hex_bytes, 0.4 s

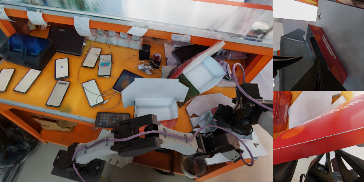R 379 684 302, 4 96 26, 85 11 -51, 87. L 388 730 266, 71 49 50, -40 87 -30, 0. Camera 812, 0 83 56, 100 0 0

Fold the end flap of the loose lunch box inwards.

8067CF7017F57ED81207A800800800800800800FFF
